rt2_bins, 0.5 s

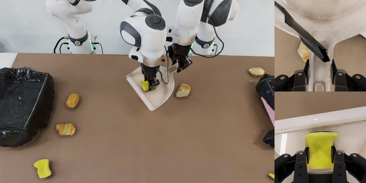R 482 22 132, -1 -1 -100, -92 -39 1, 39. L 404 154 168, 0 1 -100, -83 -56 0, 36. Camera 1075 -42 880, -60 1 -80, 0 100 2

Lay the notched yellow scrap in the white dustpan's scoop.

0 128 128 127 128 128 128 255 128 128 128 128 128 128 255
